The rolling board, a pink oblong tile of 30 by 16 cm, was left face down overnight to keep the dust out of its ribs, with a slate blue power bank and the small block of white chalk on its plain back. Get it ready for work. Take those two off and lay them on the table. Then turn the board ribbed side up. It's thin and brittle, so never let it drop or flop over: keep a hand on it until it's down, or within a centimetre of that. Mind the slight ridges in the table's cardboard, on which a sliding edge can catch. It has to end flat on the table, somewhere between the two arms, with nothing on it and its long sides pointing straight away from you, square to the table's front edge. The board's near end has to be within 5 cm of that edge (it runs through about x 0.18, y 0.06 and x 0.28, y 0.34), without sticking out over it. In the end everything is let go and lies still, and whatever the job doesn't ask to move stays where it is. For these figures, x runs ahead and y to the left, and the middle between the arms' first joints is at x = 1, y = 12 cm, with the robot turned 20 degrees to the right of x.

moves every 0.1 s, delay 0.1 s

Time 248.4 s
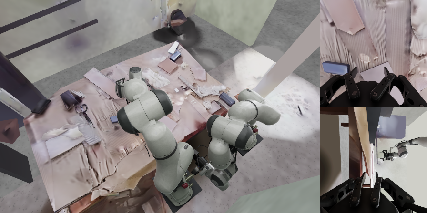C556 R544790355432493573505400495038e580681335 L455762437494600506589502545088e484635335

L498499501
hold
hold
hold
hold
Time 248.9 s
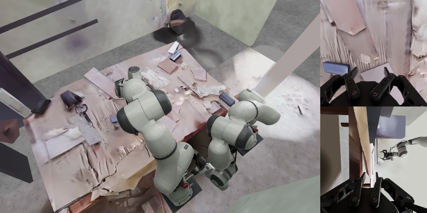C556 R544790355432493573505400495038e580681335 L455762437495600506589502545088e484635335

hold
L500511498500492500500
L501523496500484500500
L502531497501483500500
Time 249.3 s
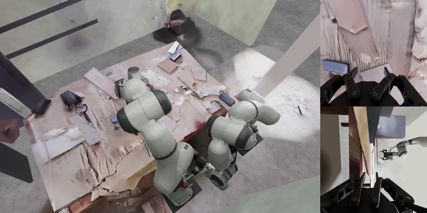C556 R544790355432493573505400495038e580681335 L455768436495600505582501558088e483637337

L501529498502484500500
L499525497501483500500
L500526497501483500500
L501522500501491500500
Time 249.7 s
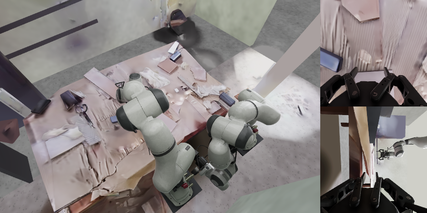C556 R544790355432493573505400495038e580681335 L455777434495600505566500575088e481640341

L499517502
L498509501
L499507501
L502506499
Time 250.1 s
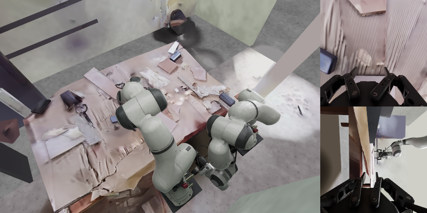C556 R544790355432493573505400495038e580681335 L455783435495600505565499576088e480643343

L502505498
L503504498
L504503498
L505502497
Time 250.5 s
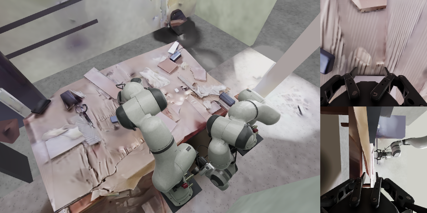C556 R544790355432493573505400495038e580681335 L456784434495600505565499576088e480643344

L504502496
L511501493500501501500
L518501490500502501500
L523502488500503501500
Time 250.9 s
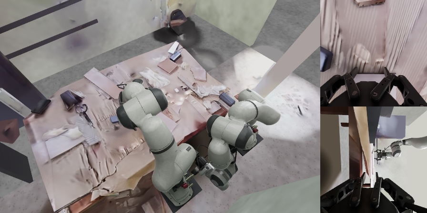C556 R544790355432493573505400495038e580681335 L461785432495600505567500574088e481642343

L521502487500503500500
L519502488500502500500
L520502487500503500500
L522501487501503501500
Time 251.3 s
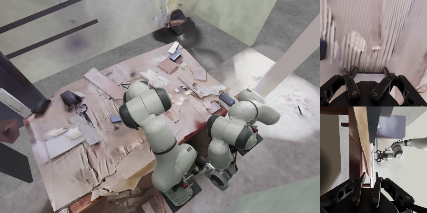C556 R544790355432493573505400495038e580681335 L469786427495600505570500571088e485639342

L521501487501503500500
L520501486500503500500
L519502487
L520501487500503500500
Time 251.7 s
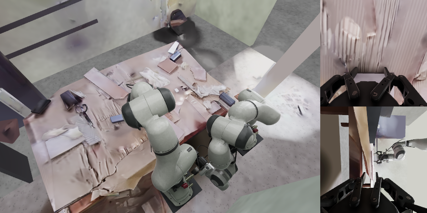C556 R544790355432493573505400495038e580681335 L478787421496600505573499568088e489636340

L520501486501503501500
L518501486500503501500
L518501487500503500500
L512501492
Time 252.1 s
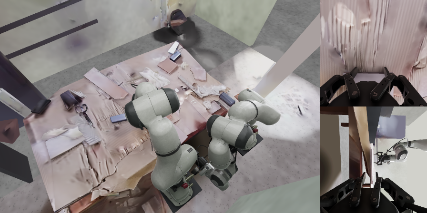C556 R544790355432493573505400495038e580681335 L485787417495600505576500565088e491634339

L506500495
L500494499
L498488501
L498475499
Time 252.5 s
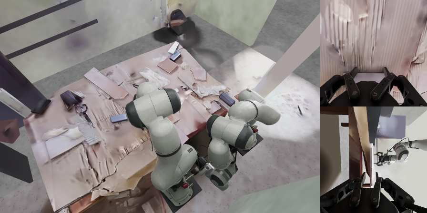C556 R544790355432493573505400495038e580681335 L486785416496600506576499564088e494632336

L500466495
L502467493
L503469489499501500500
L504471486499502499500
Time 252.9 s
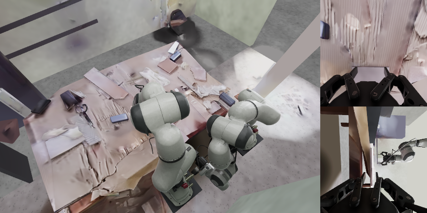C556 R544790355432493573505400495038e580681335 L486771414496600506577500564088e503626326

L503471485499502499500
R492499507 L503469485499502499500
R485498513 L504470485498502499500
R482499517500499499500 L502472486499502499500
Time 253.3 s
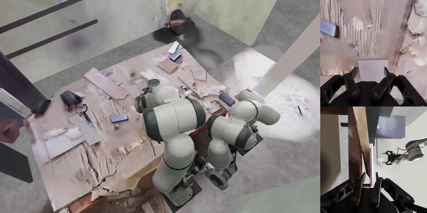C556 R541790358432492573505400494038e579681336 L487759409497600504579500562088e513622317

R488500512 L503471485499502499500
R492499508 L503471484
R493499506 L502471485499501499500
R492499508 L503471485499502499500
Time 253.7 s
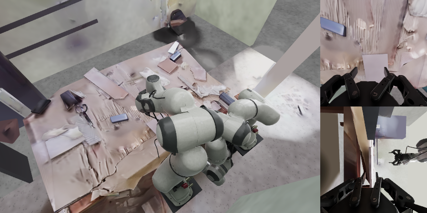C556 R537789362431493572505400494038e578679339 L488747403498600503580500560088e524621306

R492500508 L503473486498502499500
R493499507 L502473487499502499500
R495500504 L502483492
R498500501 L502488493
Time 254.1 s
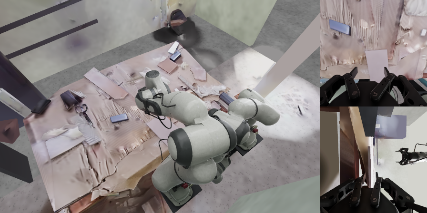C556 R534789365431493572504400495038e577678340 L489736398500600502582499557088e532621297

L500490493499501500500
L501486492
L501487494
L501492496
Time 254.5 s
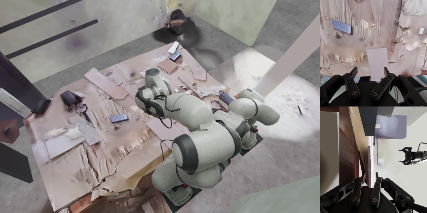C556 R534789365431493572504400495038e577678340 L489732396499600501582500557088e534622294

L500494496499500499500
L500494496
L500492496
L501493496
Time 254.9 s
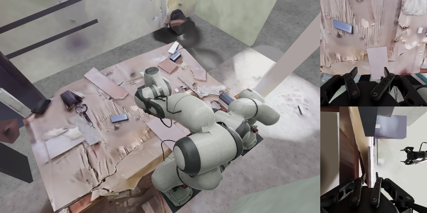C556 R534789365431493572504400495038e577678340 L489729395501600500582500557088e535623292

L501495496
L500498498
hold
hold
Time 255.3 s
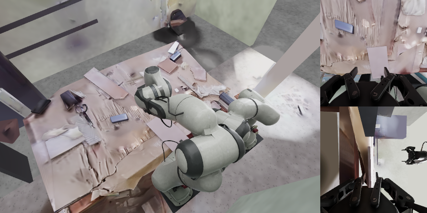C556 R534789365431493572504400495038e577678340 L489728394500600500582500557088e536623291

hold
R494500498
R488500496
R490500496500500500462
R497501499500500500462
R501501500500500500465
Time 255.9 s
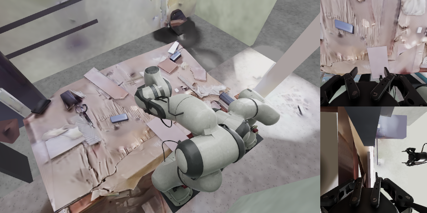C556 R531789364432493573504400494026e577678340 L489728394500600500582500557088e536623291

R500501500500500500474
R500500500500500500483
R501500500500500500492
R500500500500500501492
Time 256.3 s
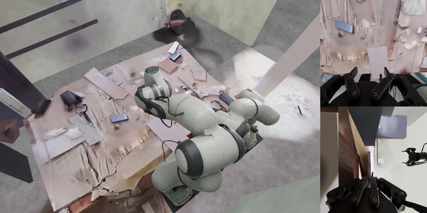C556 R531789364432493573505400495009e577678340 L489728394500600500582500557088e536623291

R500500500500500501492
hold
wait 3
R500493500502500502492
R500485500504500504492
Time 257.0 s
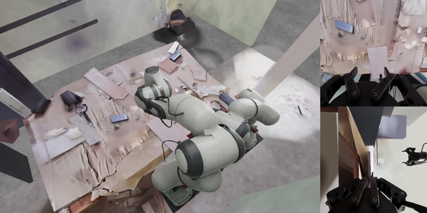C556 R531789364432492573505400494009e577678340 L489728394500600500582500557088e536623291

R502481501509502498492
R504481502512504491491
R511480507512504487491
R517478512511503486491
